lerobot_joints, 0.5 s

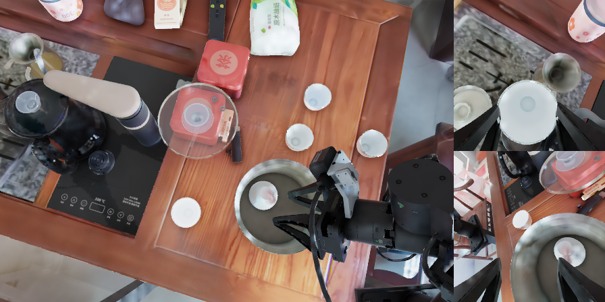R joints 36 60 35 -16 -31 14, 191 -62 163, 22 80 -56, 67 -54 -50, 56. L joints 25 119 100 -38 14 9, 496 500 130, 58 1 -81, 17 -98 11, 55. Camera 173 38 630, 24 -2 -97, -6 -100 1
{"right_j1.pos": 36.3, "right_j2.pos": 59.9, "right_j3.pos": 35.4, "right_j4.pos": -16.2, "right_j5.pos": -30.7, "right_j6.pos": 13.9, "right_grip.pos": 57, "left_j1.pos": 25.4, "left_j2.pos": 119.2, "left_j3.pos": 99.9, "left_j4.pos": -37.7, "left_j5.pos": 14.2, "left_j6.pos": 9.4, "left_grip.pos": 56}

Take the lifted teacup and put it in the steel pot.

{"right_j1.pos": 32.3, "right_j2.pos": 54.6, "right_j3.pos": 27.8, "right_j4.pos": 0.9, "right_j5.pos": -43.1, "right_j6.pos": 13.7, "right_grip.pos": 56, "left_j1.pos": 20.8, "left_j2.pos": 100.8, "left_j3.pos": 82.3, "left_j4.pos": -29.7, "left_j5.pos": 9.7, "left_j6.pos": -6.4, "left_grip.pos": 50}
